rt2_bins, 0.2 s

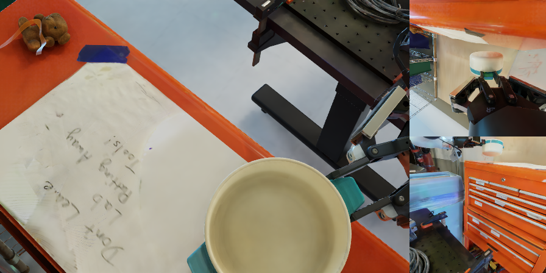R 656 254 424, 96 -28 0, 27 94 -21, 35. Camera 871 305 874, -31 -35 -88, -75 67 0

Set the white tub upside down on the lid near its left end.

0 128 128 128 54 149 125 255
